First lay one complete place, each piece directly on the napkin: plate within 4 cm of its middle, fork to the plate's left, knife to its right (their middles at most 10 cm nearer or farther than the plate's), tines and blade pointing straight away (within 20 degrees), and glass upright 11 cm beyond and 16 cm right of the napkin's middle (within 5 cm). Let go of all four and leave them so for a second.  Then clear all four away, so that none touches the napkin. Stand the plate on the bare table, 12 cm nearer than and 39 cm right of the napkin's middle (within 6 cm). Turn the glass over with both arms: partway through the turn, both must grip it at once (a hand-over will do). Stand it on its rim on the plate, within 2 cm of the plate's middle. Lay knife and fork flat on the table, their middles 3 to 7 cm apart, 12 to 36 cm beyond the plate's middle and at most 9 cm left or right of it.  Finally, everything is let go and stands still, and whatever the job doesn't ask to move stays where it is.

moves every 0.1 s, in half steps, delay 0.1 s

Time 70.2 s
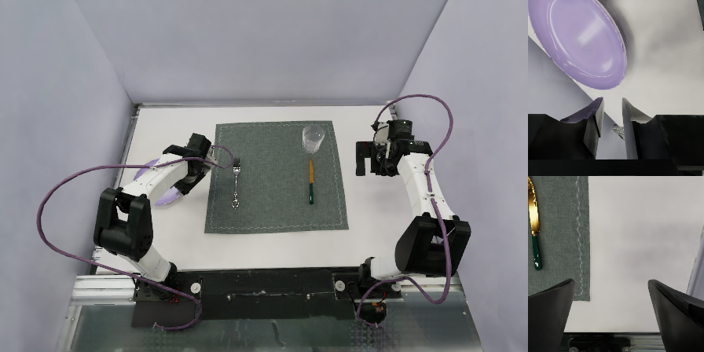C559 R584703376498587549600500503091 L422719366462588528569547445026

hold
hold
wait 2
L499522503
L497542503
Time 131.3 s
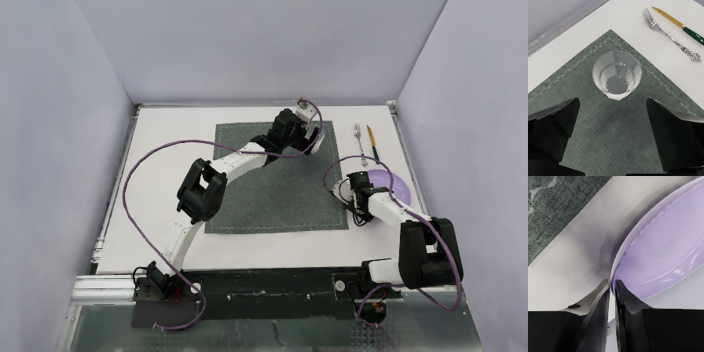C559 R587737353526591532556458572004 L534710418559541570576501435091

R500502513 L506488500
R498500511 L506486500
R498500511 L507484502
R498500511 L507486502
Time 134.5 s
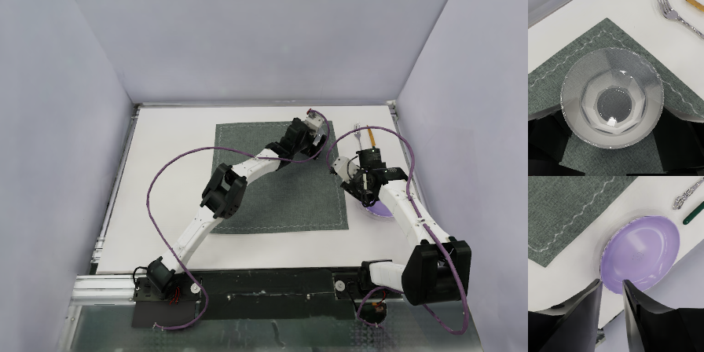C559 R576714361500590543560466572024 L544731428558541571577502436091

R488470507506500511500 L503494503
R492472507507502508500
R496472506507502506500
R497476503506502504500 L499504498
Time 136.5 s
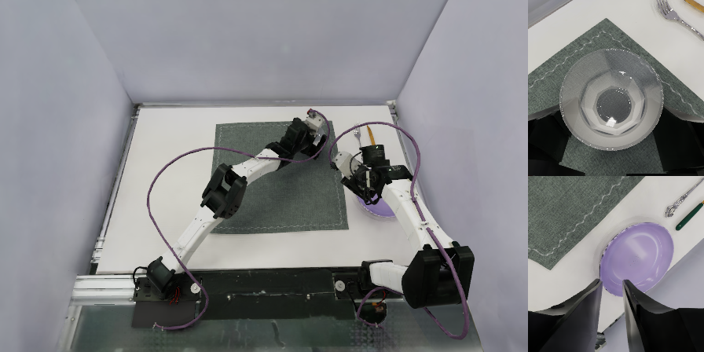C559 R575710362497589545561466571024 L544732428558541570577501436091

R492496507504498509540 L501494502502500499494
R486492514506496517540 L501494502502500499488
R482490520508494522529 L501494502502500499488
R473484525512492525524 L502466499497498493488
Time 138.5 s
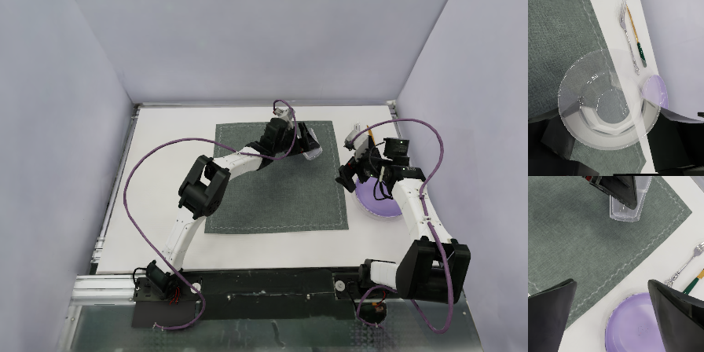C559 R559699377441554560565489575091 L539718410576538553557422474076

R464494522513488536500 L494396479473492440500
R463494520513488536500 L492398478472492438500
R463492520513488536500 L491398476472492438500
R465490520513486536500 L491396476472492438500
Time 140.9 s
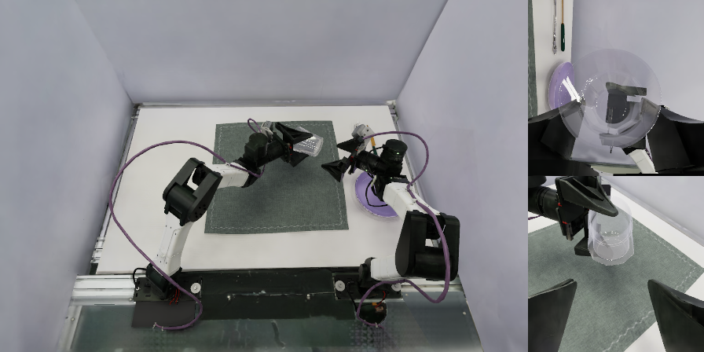C559 R549694386420515558559502581091 L535697399585506553496402518076

L501516502
L501516502
L501516502
L501516502
L501516502
L501514502
L502514499
L502514499
L500514500
L500514500
L502512499
L500512500
L500510500
L502506499
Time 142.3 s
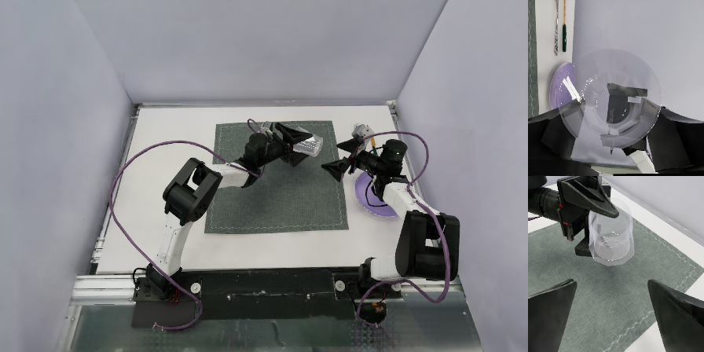C559 R549694386420515558559502581091 L535698399584507553497402519076

hold
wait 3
R483506513
R467508525
R450510538
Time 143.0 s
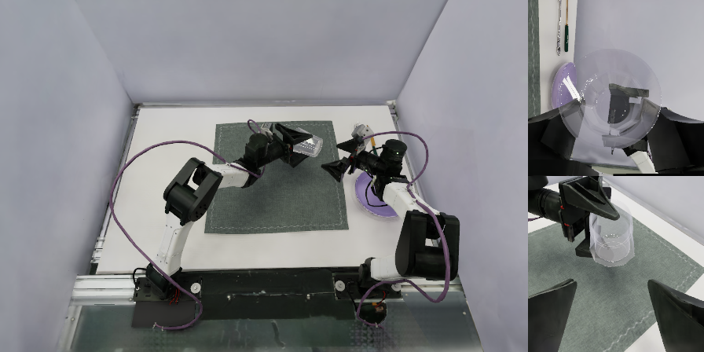C559 R547696386419516556557504582091 L535699399584508553497402520076

R450500549
R469482548510506498500
R477466552515508499500
R480460550517508500500
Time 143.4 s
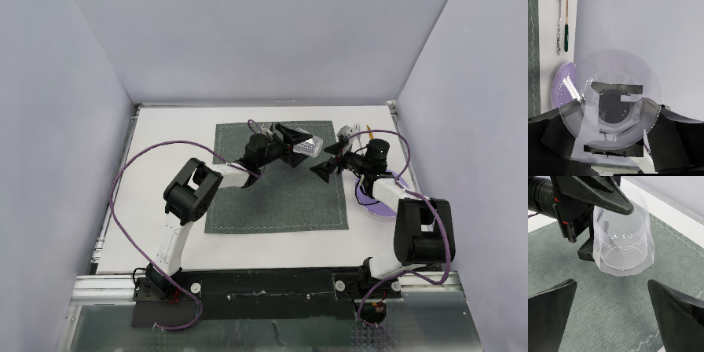C559 R540701389418519554556508582091 L535699399584508553497402520076

R477464547515506501500
R481468541515506501500
R486466537515506501500
R488464537515506501500
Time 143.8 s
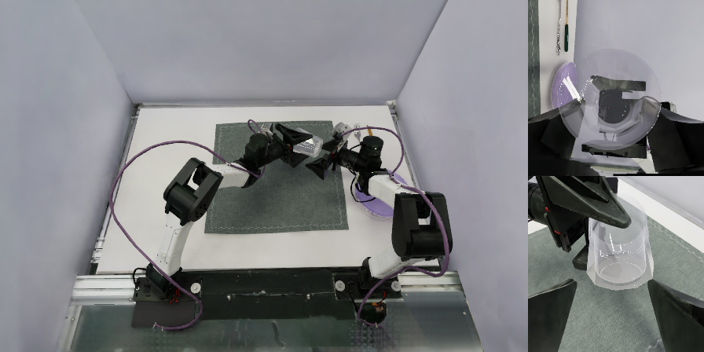C559 R537702391418519554557508582091 L535699399584508553497402520076

R486462537515506501500
R484464536515506501500
R484464536515506501500
R487464535515504501500
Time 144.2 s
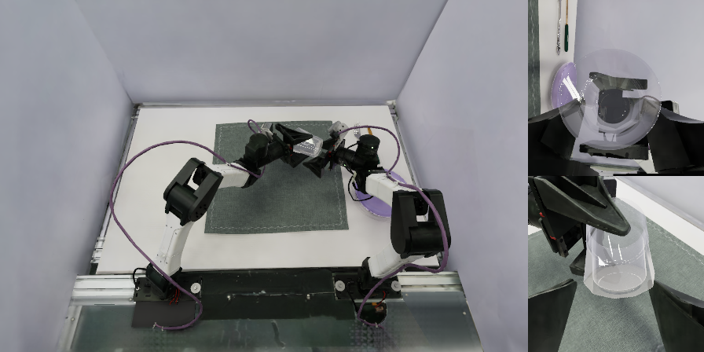C559 R535702393419520555557507582091 L535699399584508553497402520076

R493462533515504501500
R496462529515504501500
R497462525513504501500
R497462525513504501500
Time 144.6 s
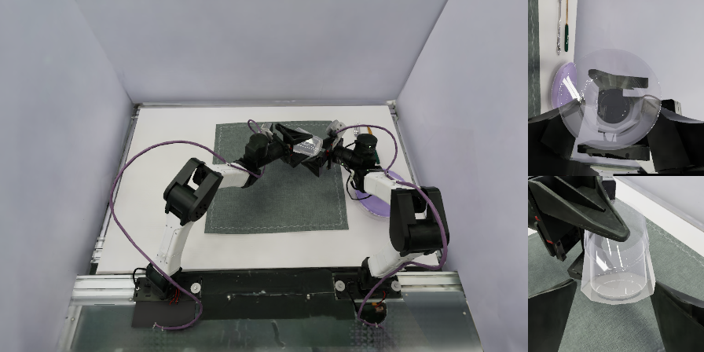C559 R534702394419520555557507582091 L535699399584508553497402520076

R497462525513504501500
R497462525513504501500
R497468520513504501500
R500480513509502501500
R500492506
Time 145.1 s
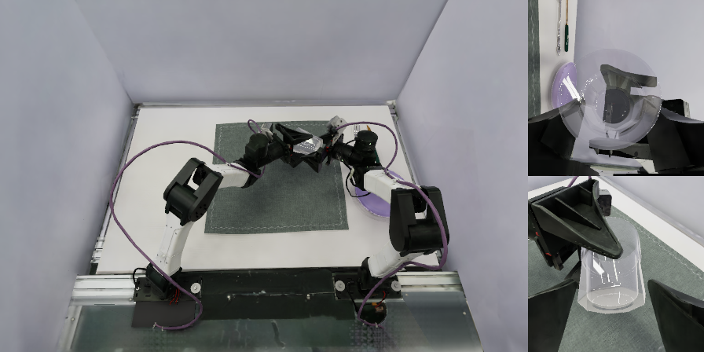C559 R534698397419516557558503581091 L535699399584508553497402520076

hold
hold
hold
hold
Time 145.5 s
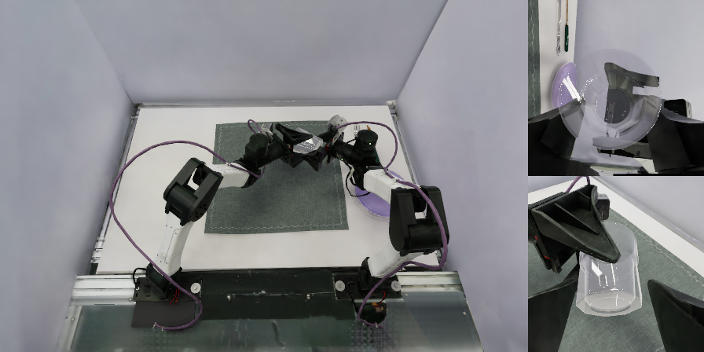C559 R534698397420515557558502581091 L535699399584508553497402520076

hold
R501502497500500500492
R501502497500500500492
R501502497500500500484
R501502497500500500484
R501502497500500500484
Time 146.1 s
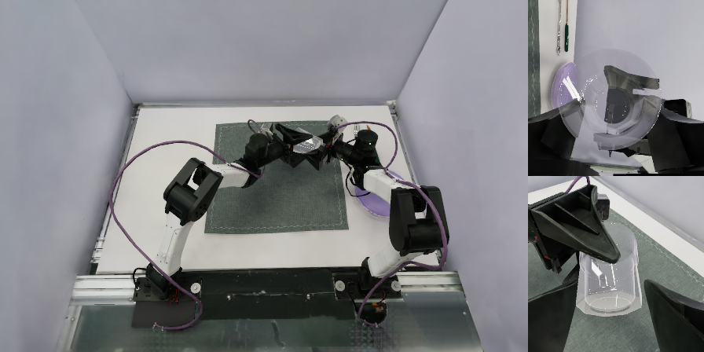C559 R533697397419515557558502581073 L535699399584508553497402520076

R502502499500500500484
R502502499500500500484
R502502499500500500492
R502502499500500500492
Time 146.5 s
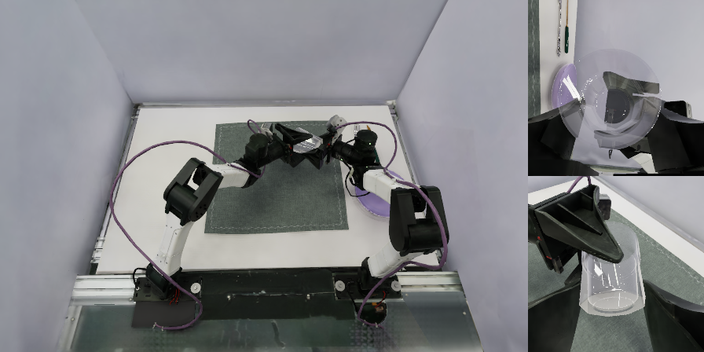C559 R533697397419515557558502582068 L535699399584508554497402519076

R501502497500500500492
hold
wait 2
L500500500500502500517
L500500500500502500517
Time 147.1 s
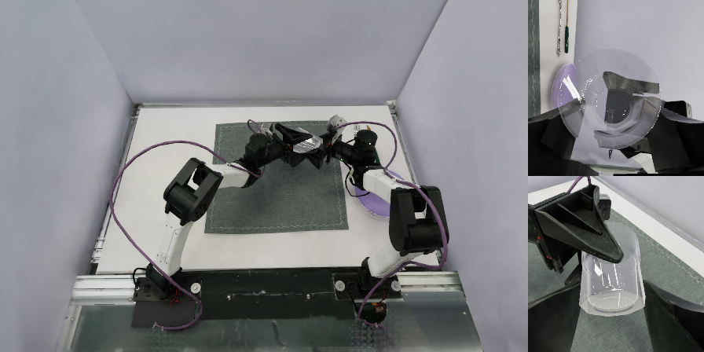C559 R533697397419515557558502582068 L535699399584508554497402519077

L500500500500500500514
hold
hold
hold
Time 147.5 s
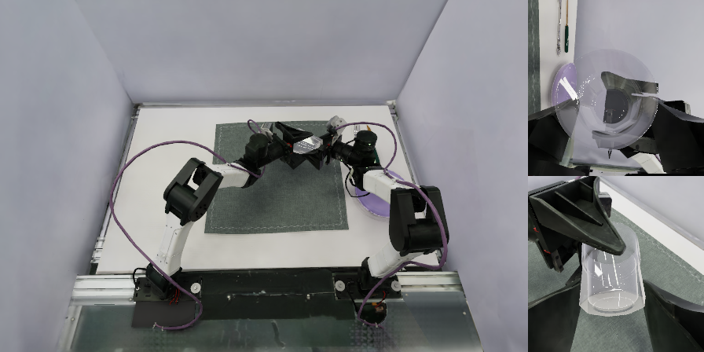C559 R533698397419516557558502582068 L535699399584508553497402519091

hold
L478498487
L456498474
L431498458
L418480448
R502492506 L424468458
R515496501496504495490 L422460463507500495500
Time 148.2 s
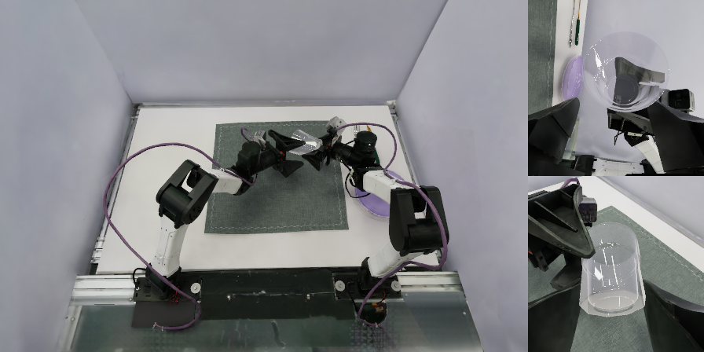C559 R533699396419516556557503582068 L526703392584512553499403523092

R526498496489506489490 L419460462507502495500
R533500492484506487490 L421470459505502496500
R542496486480508480490 L417468461505502496500
R549492482478508476490 L416468459507502495500
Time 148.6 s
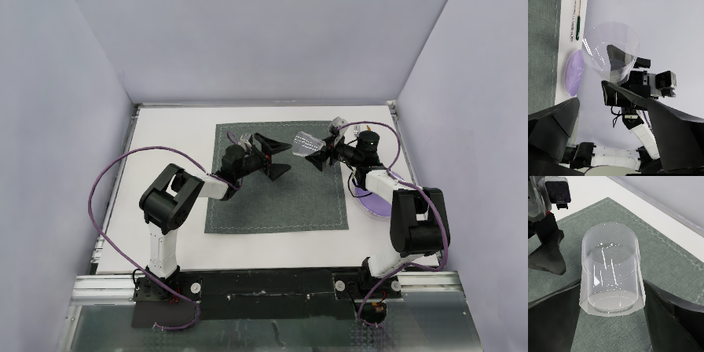C559 R538700396422523558561506579068 L515700387584510553498403522092

R551498476476508475490 L415472457506502498500
R555506471470508473490 L413472456
R558516465466506472490 L410472455506502498500
R555516464466506472490 L415476455
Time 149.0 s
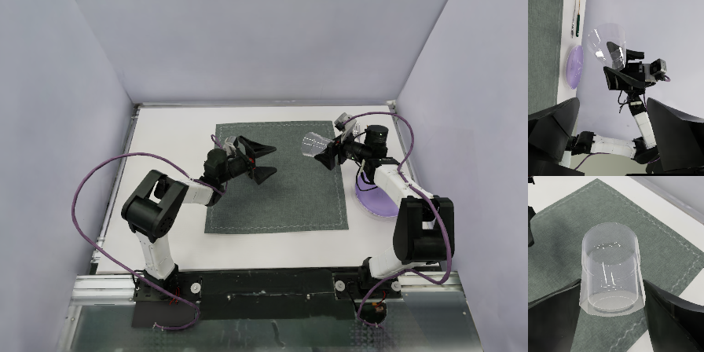C559 R546700395429537559566507575068 L502697382584509554497402521092

R564516459463508469490 L422480457
R572518452458508467490 L429484458
R580518446454510464490 L453490466
R583522443451510461490 L471494475
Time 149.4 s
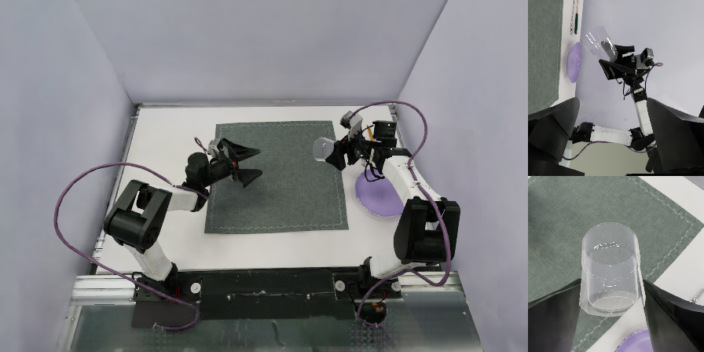C559 R557700392439555557572507569068 L491694378584507554495402520092

R584532438445510461490 L489498483
R582540435441510462490 L492502486
R585542431439510463490 L491504488
R586538429441510462490 L492504490
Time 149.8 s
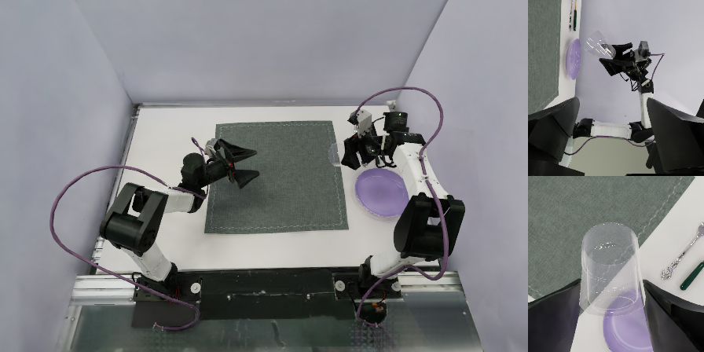C559 R570702388455575549579507562068 L490694377585507553496402520092

R586532429441510462490 L491502493
R585528430441510462490 L492498497
R586524427441510462490 L496498500
R586522427441510462490
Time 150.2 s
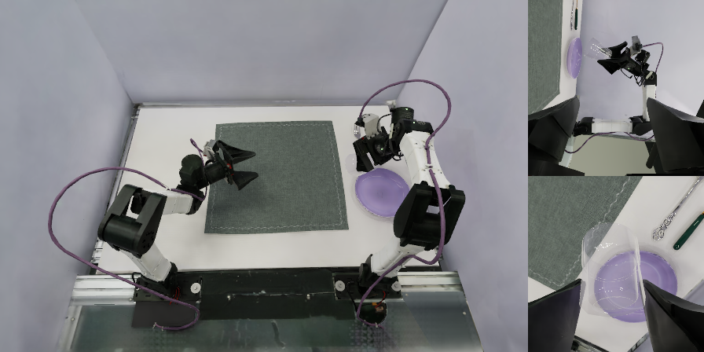C559 R583706384474590534584505554068 L489694376585507553496402519092

R587526424442510464490
R588530426442512464490
R561524434452506475490
R548534441458504479490
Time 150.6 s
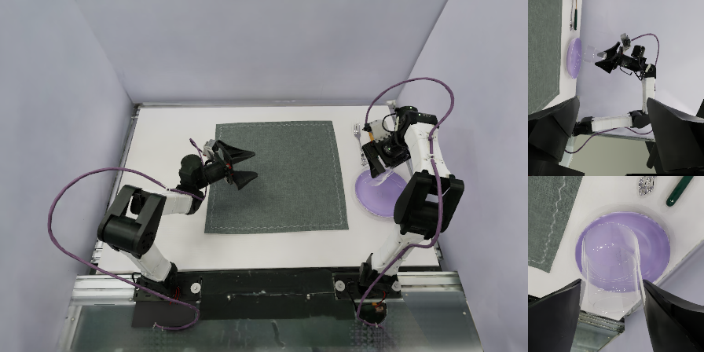C559 R596711379491598516589500546068 L489693376585507553496402519092

R539538449466502483490
R532538454469502486490
R522546457473500491490
R512550459475498497490
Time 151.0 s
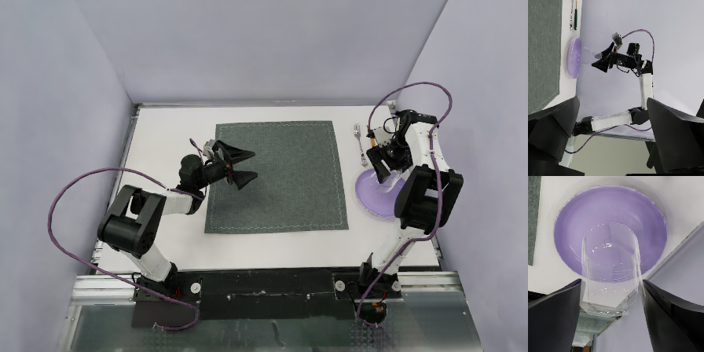C559 R602715376499600508590497544068 L489693376585507553496402519092

R506546466480498499490
R505538473483496500490
R503532473485496499490
R501530474485496501490
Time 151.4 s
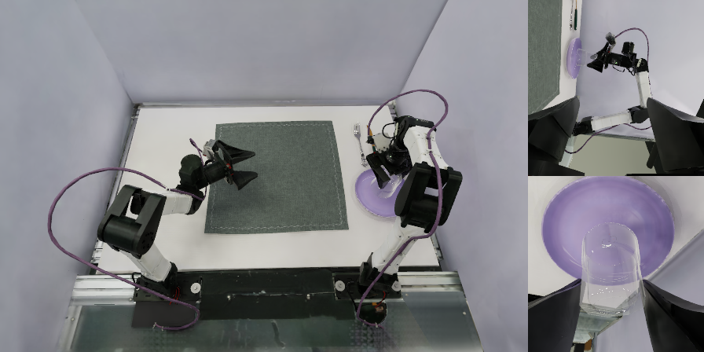C559 R603720375500600506590497544068 L489693376585507553496402519092

R498530473484496502490
R498530473484496502490
R498532471484496502490
R497530469484496502490
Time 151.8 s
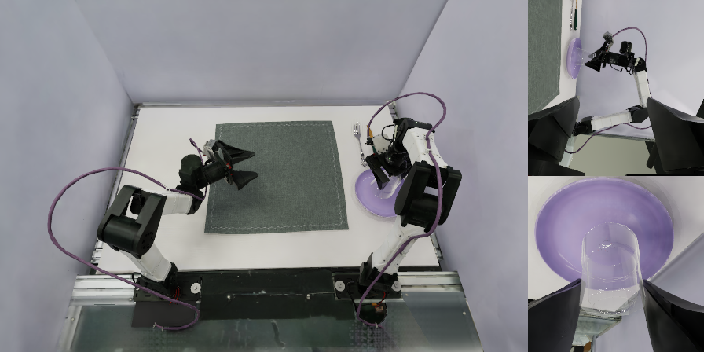C559 R603723376500600506590497544068 L489693376585507553496402519092

R497522469484496502490
R498516471484496502490
R497514469484496502490
R497512469482498503490
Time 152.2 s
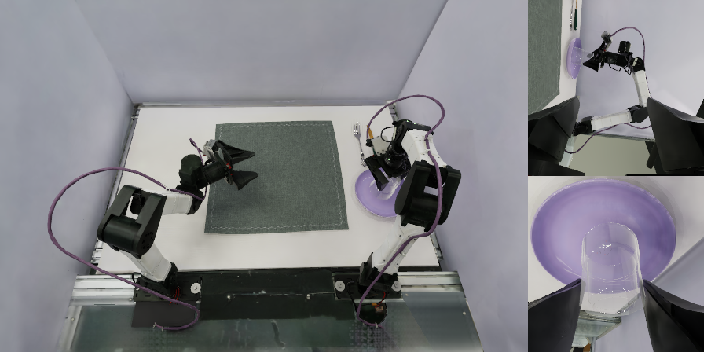C559 R603724376500600507590497544068 L489693376585507553496402519092

R496512467482498503490
R495510470484498502490
R495504474488498502490
R494500479490498502490
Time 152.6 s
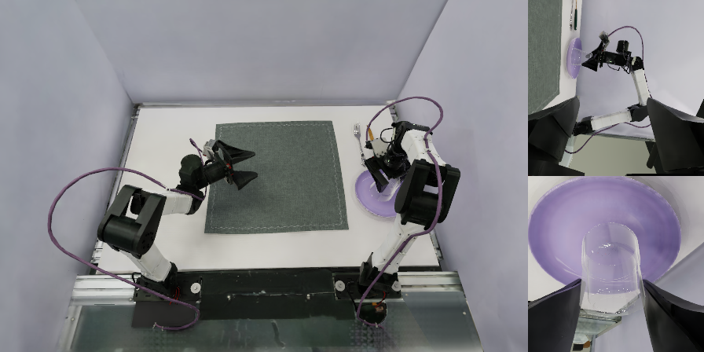C559 R603726374500600502590499545068 L489693376585507553496402519092

R497498486494498502490
R497498493
hold
hold
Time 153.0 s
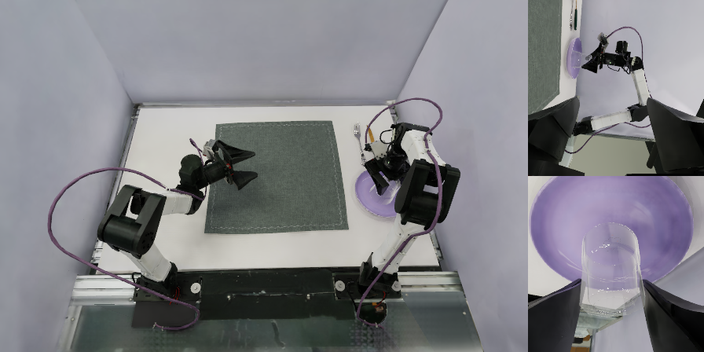C559 R603726372499600499589501545068 L489693376585507553496402519092

hold
hold
R501500502502500499524
R501498502502500499524
R501498504502500499520
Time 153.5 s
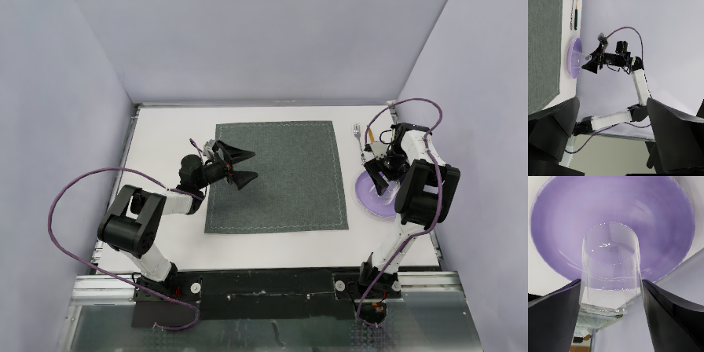C559 R603726372499600499589501545089 L489694376585507553496402519092

R501498504
R501498504
R501498504
R501498504
R501470504
R501442504
R500408504
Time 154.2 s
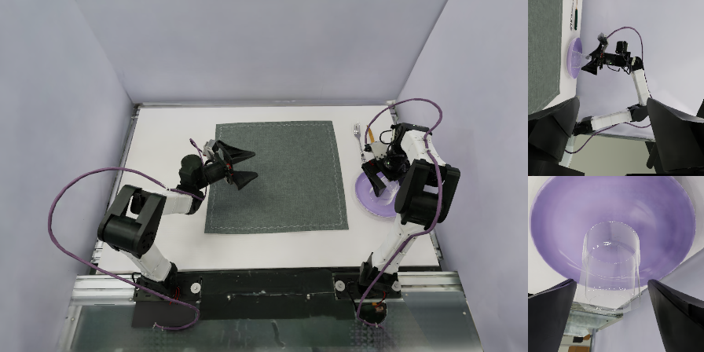C559 R603725371499600498589502545090 L489694376585507553496402520092

R500384504
R474378482512504504500
R448382458519508510500
R432402444525510514500
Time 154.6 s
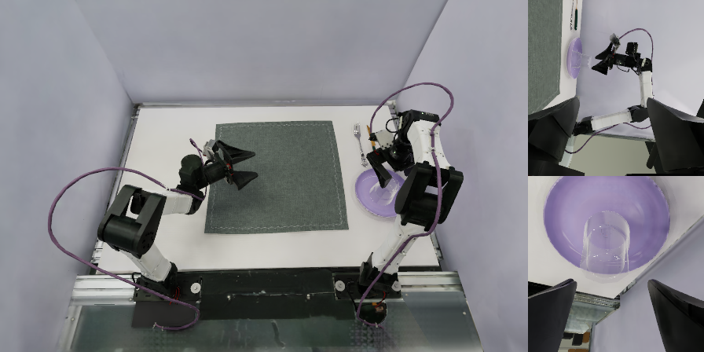C559 R603710372500600504589498545090 L489694376585507553496402520092

R427426448526510518500
R429458458522510519500
R439480474516508520500
R450490487513508517500
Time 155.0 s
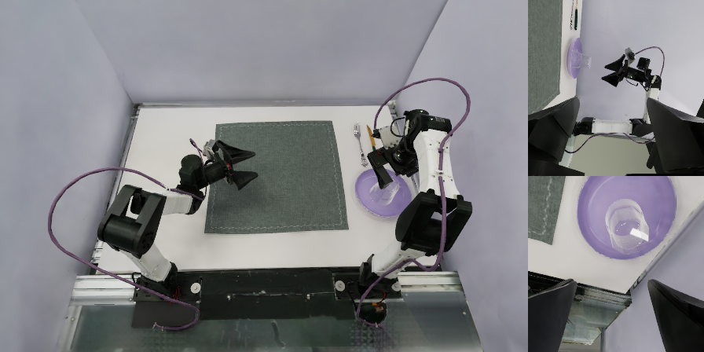C559 R595699363496599516591497541090 L489694376585507553496402520092

R458488497514506514500
R462488501513506512500
R465486505515504511500
R468486506514504510500
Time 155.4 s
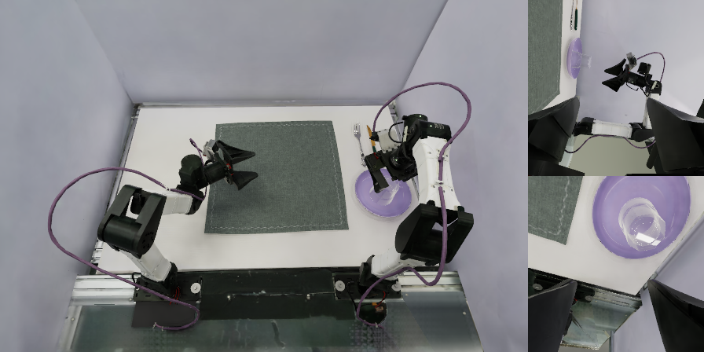C559 R591697360492598520592499539090 L489694376585507553496402520092

R470486505514504510500
R470486505514504510500
R471488507514504510500
R474490510512502508500
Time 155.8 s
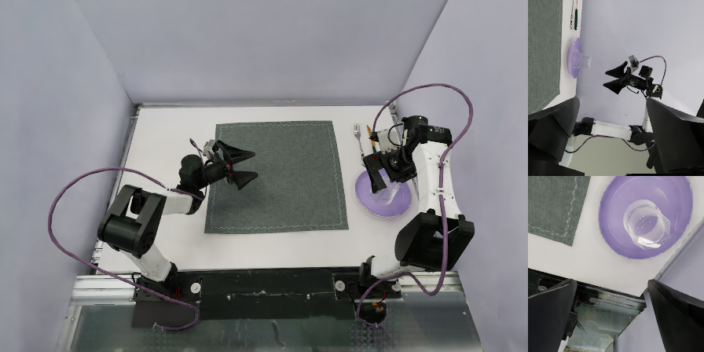C559 R589696359491597523593499537090 L489694376585507553496402520092

R479494512509502507500
R482496515509502507500
R484498515507502506500
R484498515507500506500
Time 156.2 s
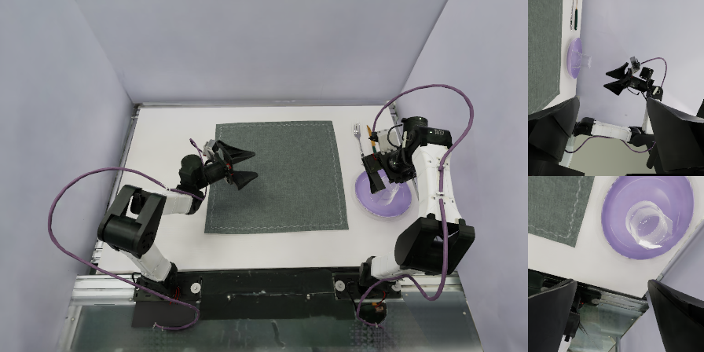C559 R588696359491597524593500537090 L489694376585507553496402520092

R486496514508500505500
R488496513507500506500
R493496509506500504500
R496498506
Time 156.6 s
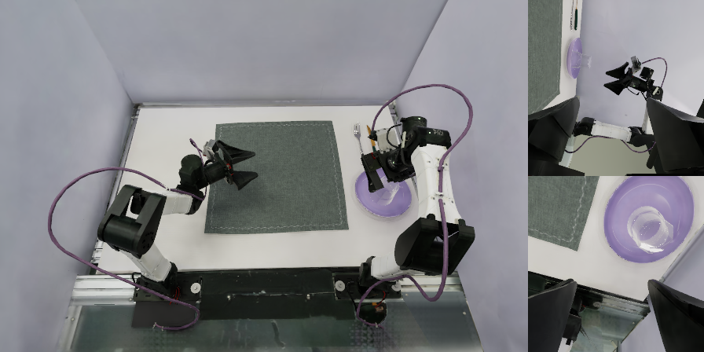C559 R587696360489596527593501537090 L489694376585507553496402520092

R497498503
hold
hold
hold
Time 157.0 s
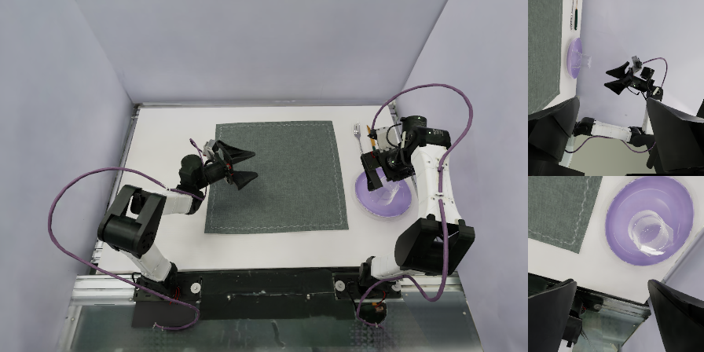C559 R586695361488595528593501537090 L489694376585507553496402520092

hold
hold
hold
hold
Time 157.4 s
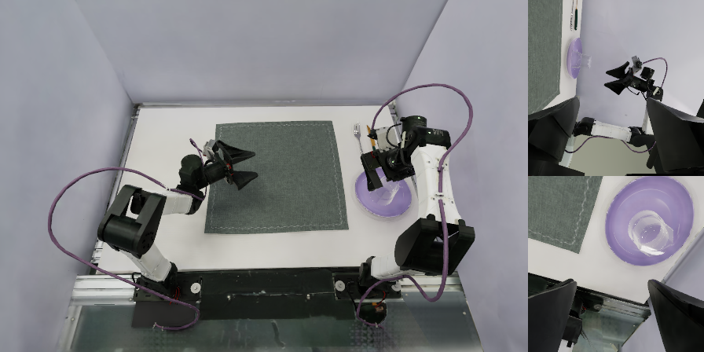C559 R586695361488595528593501537090 L489694376585507553496402520092

hold
hold
hold
hold
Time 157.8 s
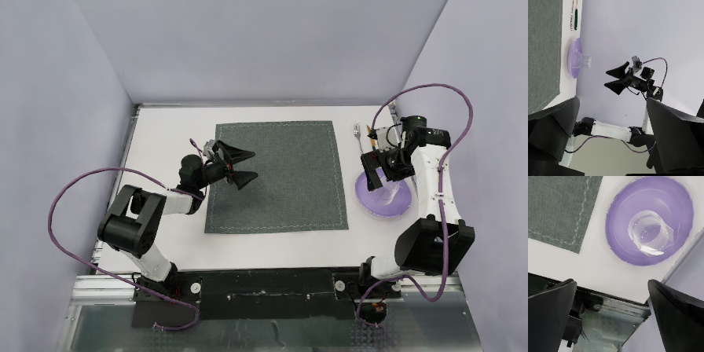C559 R586695361488595528593501537090 L489694376585507553496402520092

hold
hold
hold
hold
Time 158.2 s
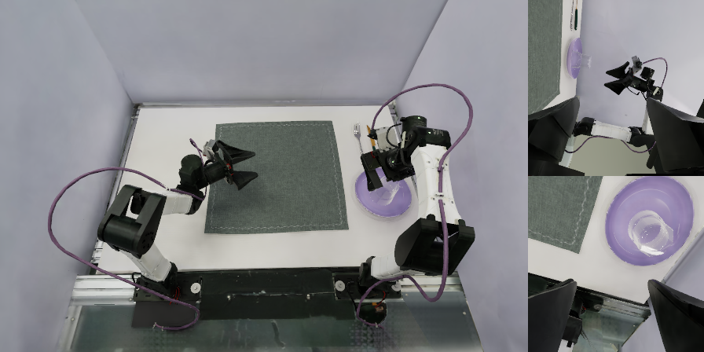C559 R586695361488595528593501537090 L489694376585507553496402520092

done
